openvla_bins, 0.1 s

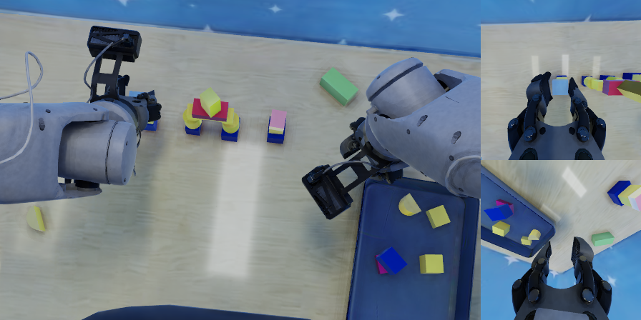R 190 1 929, -3 25 97, -55 -82 19, 39. L -161 -100 962, 7 -36 93, 99 12 -3, 31. Camera 1020, 0 -23 -97

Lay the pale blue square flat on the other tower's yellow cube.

133 132 130 133 126 102 84 128 128 127 128 128 128 28
